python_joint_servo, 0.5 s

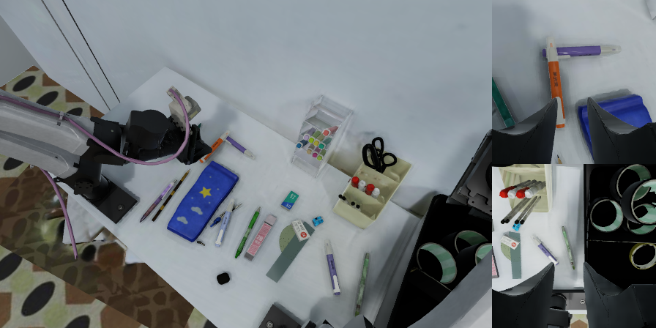R joints -10 86 112 -86 -4 -10, 283 -353 317, 49 -1 -87, 1 -100 2, 30. L joints -46 60 13 18 -25 -25, 243 143 74, 86 -28 -44, -22 -96 19, 30. Camera -36 -187 717, 40 28 -87, 58 -82 0
right.servo_j([-0.175, 1.508, 1.948, -1.506, -0.074, -0.171])
right.gripper.move(0.030)
left.servo_j([-0.806, 1.050, 0.230, 0.313, -0.435, -0.437])
left.gripper.move(0.030)

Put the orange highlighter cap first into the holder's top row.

left.servo_j([-0.813, 1.047, 0.194, 0.298, -0.512, -0.551])
